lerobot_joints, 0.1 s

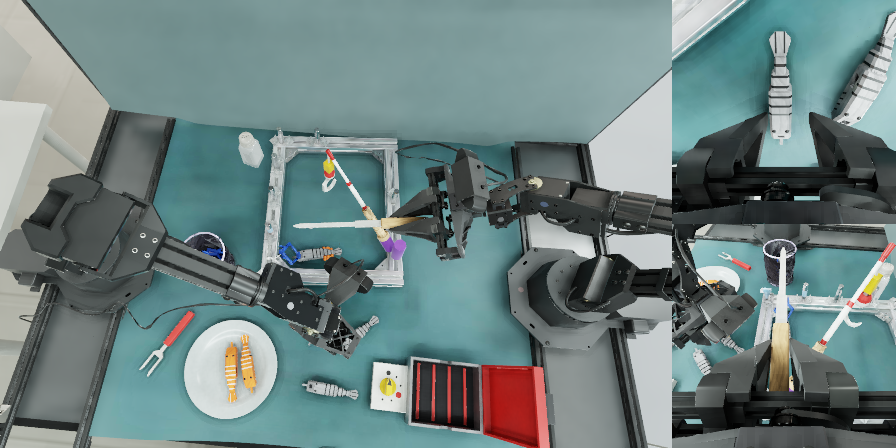R joints -28 -23 55 -82 -34 64, 66 -108 208, -12 90 -41, 99 13 0, 15. L joints -12 31 -2 2 59 -75, -104 9 24, -1 -1 -100, -46 -89 1, 39. Camera -175 -21 802, 36 2 -93, 7 -100 1
{"right_j1.pos": -28.3, "right_j2.pos": -23.1, "right_j3.pos": 55.3, "right_j4.pos": -82.4, "right_j5.pos": -33.7, "right_j6.pos": 64.3, "right_grip.pos": 21, "left_j1.pos": -11.8, "left_j2.pos": 31.3, "left_j3.pos": -1.5, "left_j4.pos": 1.6, "left_j5.pos": 58.6, "left_j6.pos": -75.3, "left_grip.pos": 55}

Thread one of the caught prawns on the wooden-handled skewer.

{"right_j1.pos": -28.3, "right_j2.pos": -23.1, "right_j3.pos": 55.3, "right_j4.pos": -82.4, "right_j5.pos": -33.7, "right_j6.pos": 64.2, "right_grip.pos": 0, "left_j1.pos": -11.6, "left_j2.pos": 31.5, "left_j3.pos": -0.9, "left_j4.pos": 1.3, "left_j5.pos": 58.5, "left_j6.pos": -75.5, "left_grip.pos": 7}
